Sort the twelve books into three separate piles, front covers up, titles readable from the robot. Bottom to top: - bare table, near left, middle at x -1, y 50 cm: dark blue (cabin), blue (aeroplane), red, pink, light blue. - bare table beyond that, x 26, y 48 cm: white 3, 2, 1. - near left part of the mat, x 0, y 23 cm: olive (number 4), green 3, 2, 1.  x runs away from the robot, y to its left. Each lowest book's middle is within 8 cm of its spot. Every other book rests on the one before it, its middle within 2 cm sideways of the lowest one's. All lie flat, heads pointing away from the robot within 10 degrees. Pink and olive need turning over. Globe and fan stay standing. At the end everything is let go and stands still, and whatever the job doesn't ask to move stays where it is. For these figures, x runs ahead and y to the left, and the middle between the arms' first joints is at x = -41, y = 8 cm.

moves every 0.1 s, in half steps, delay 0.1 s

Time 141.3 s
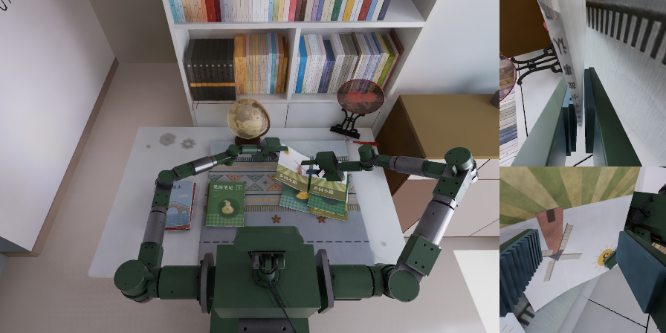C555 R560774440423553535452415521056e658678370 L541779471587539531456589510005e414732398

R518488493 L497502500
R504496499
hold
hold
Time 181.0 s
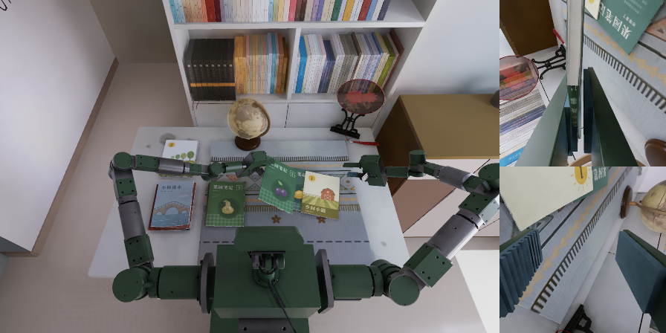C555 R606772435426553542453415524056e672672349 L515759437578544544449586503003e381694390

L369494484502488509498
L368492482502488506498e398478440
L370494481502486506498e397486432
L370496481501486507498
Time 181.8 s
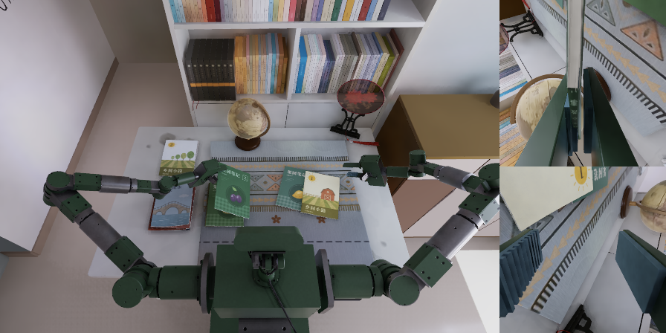C555 R606772435426553542453415524056e672672349 L467760429566550556442581496003e347687366

L480560498
L479552497
L472542497
L486522499500500500540
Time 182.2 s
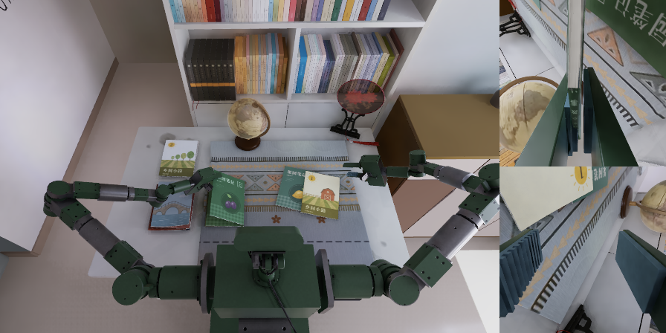C555 R606772435426553542453415524056e672672349 L461772428565551557441581494003e342698365

L502506499501500502540
L506500501501500502540
L506500501500502500540
L506500501500502500532
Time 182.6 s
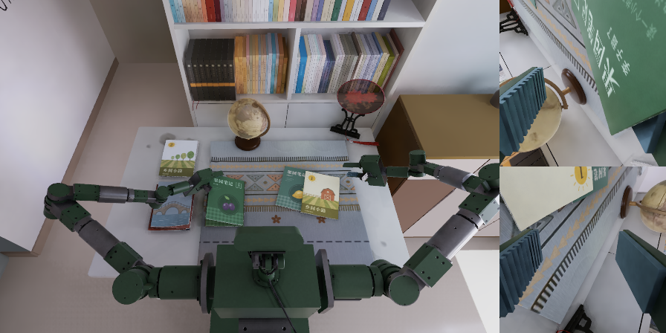C555 R606772435426553542453415524056e672672349 L460774429565551557441581494063e341700365

L506500501500500500514
hold
hold
hold
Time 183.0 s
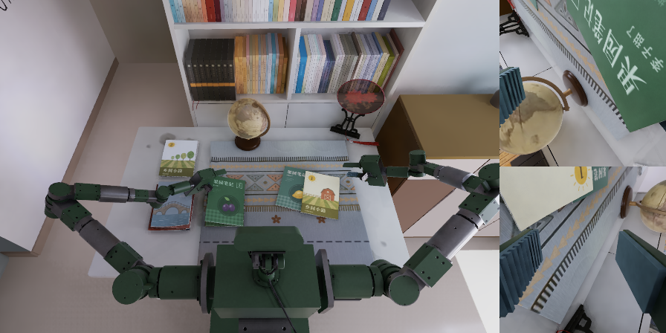C555 R606772435426553542453415524056e672672349 L461774428565551557441581494086e341699365

hold
R501486494504488492531 L475502498501500510500
R499472490507476484531 L449502495499500521500
R497478484512464477515 L436498496499500527500
R496490477514454473500 L428494498499500527500
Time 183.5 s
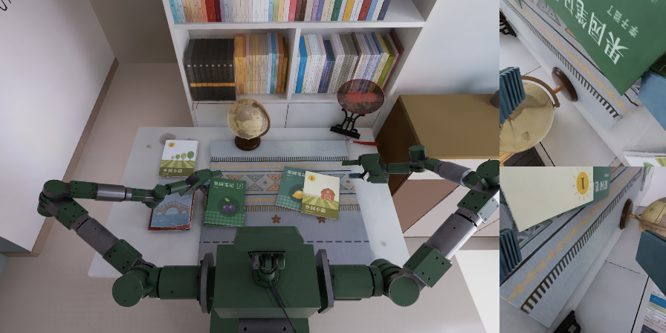C555 R605768432425558532442419511087e667667351 L452775428557559556431573493086e342688361

R497500474514452470500 L435474497499500521500
R498506473513452468500 L443454498500500518500
R498508473513452468500 L487426500498502507474
R498510473514452470500 L533402502495506497474
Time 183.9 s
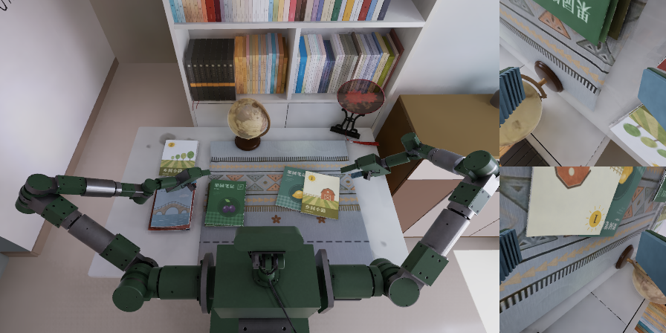C555 R604769427431571514428433483087e659661355 L442769427550567555423564492078e346671356

R498510473514452470500 L582440502492508494483
R498512473514452470500e433460519 L619484502491508492491
R497512471514452470500e428458516 L628512497489510491500
R497512471513454468500 L628520497488510492500
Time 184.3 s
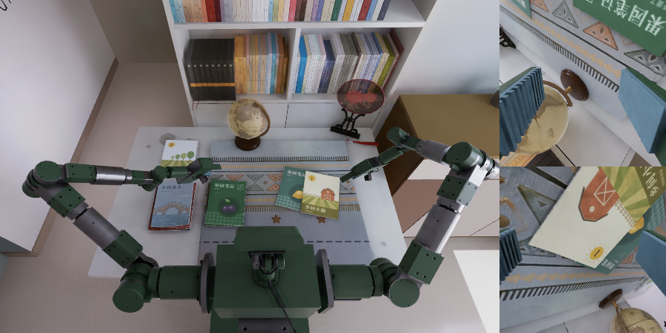C555 R604771421447585500427454449087e647654359 L461758427557567548426567493056e359660360

R498514473514452470500 L631522498488510492500
R499516474516452469500 L629522499491510492500
R499518474516452469500 L628522497489508493500
R499518474514452470500 L630520496488508492500
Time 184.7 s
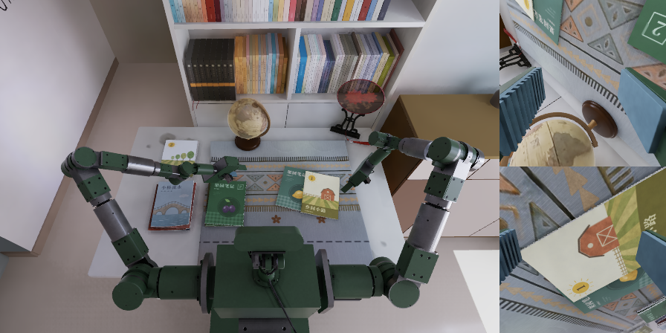C555 R604775415470595494443477421087e632646361 L489762427564567539430571492055e377666376

R499528474514454470500 L631520495489510491500
R499536477514452470500 L630522496489510491500
R498546486509462477500e409496522 L630524496488510492500
R498552491506474482500e419512531 L630524496489508493500
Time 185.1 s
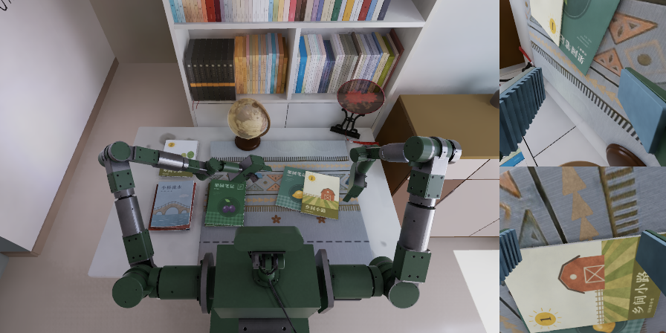C555 R604782410493600498471496404087e616642362 L517765427571565529435575490055e397674387

R501532494504486489500 L617540496489508493500
R500508497 L604558497489510491500
L567562496492506494500
L535556495495504497500
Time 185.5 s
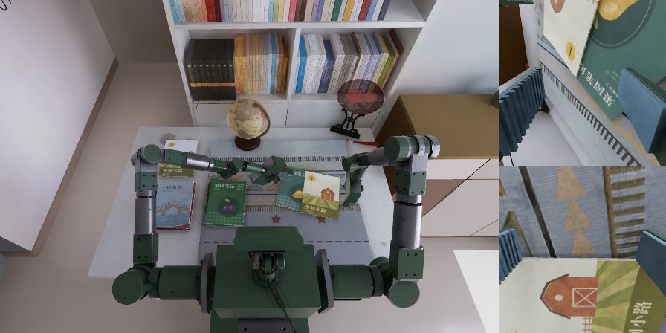C555 R604788408499600499480499402087e606643366 L540775428576562520439578487055e413687394

L516528497
L502510499
L500502500
hold
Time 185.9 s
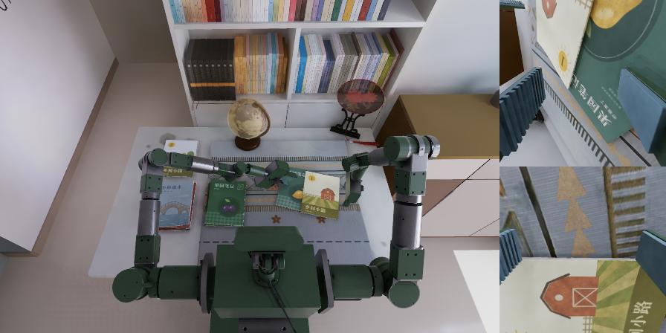C555 R604788408499600499480499402087e606643366 L544780427577561517440579487055e416695396

hold
R500514503 L500508500
R498528504 L498518501
R498528504 L499522498
R500526503 L499522498
R500520500 L500514500498498501531
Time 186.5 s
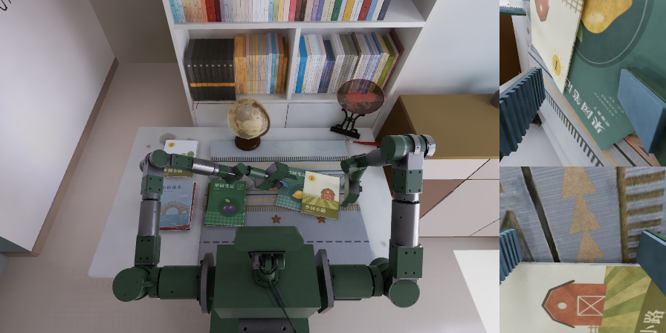C555 R604791410499600500480500402087e606645368 L544783426577561517440579488055e416697397

R500514500 L500504500498498501531
R500506500 L498500501500500500515
hold
hold
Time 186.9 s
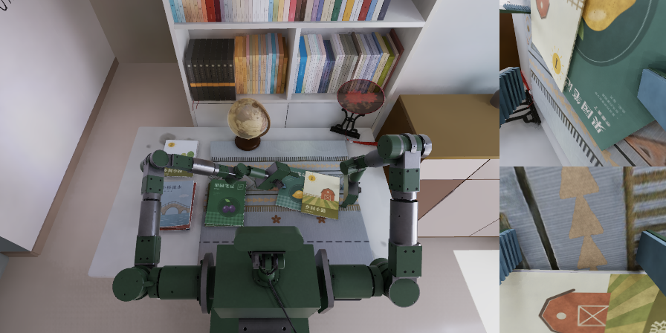C555 R604794410499600500480500402087e605647370 L544783427577561517440579486085e416698397

hold
hold
R500502500
R500504500
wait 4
R493498504
R484496506
R474498506
R467498507
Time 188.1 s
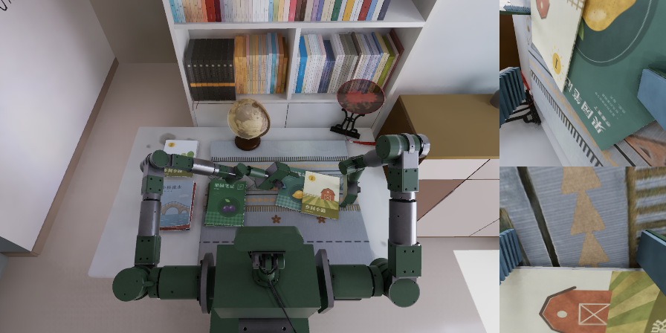C555 R602794410500600500480500402087e603647370 L544783427577561517440579486085e416698397

R464500507
R454500510
R454500510
R457500507
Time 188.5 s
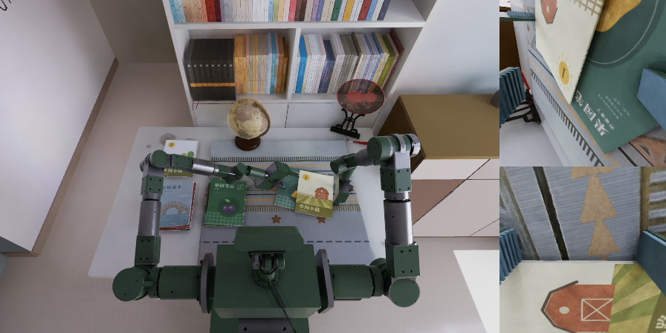C555 R594793412500600501480500402087e597648371 L544783427577561518440579487085e416698397

R460500508
R462500508
R480500504
R494502499
